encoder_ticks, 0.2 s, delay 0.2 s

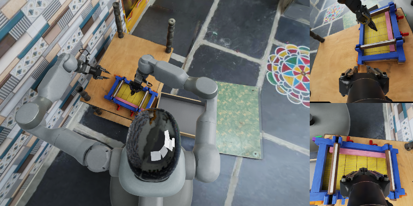R joints 32 86 -72 65 21 19 -70, 437 181 403, -27 33 -90, 28 92 26, 0. L joints 145 20 -105 -75 -27 -25 63, 544 339 445, 23 -57 -79, -87 23 -42, 26. Camera -41 0 1533, 36 2 -93, 9 -100 2
2408,3032,1234,2792,2286,2259,1256,0,3694,2272,858,1190,1739,1768,2760,26

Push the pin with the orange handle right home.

2408,3032,1234,2792,2286,2259,1256,0,3693,2364,905,1279,1745,1746,2750,26
